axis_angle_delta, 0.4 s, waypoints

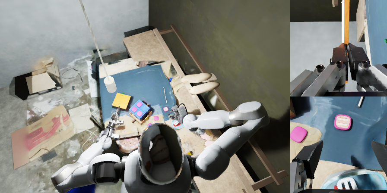R 456 -170 120, 58 24 -78, 44 -90 5, 70. L 498 251 158, 95 -32 5, 4 -2 -100, 6. Camera -86 40 1342, 50 0 -87, -3 -100 -2

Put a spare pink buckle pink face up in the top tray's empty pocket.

right position: 3.0 2.2 -2.2; rotation: 0.31 -0.54 -0.78 9.6; gripper: 7.0
left gripper: 0.0
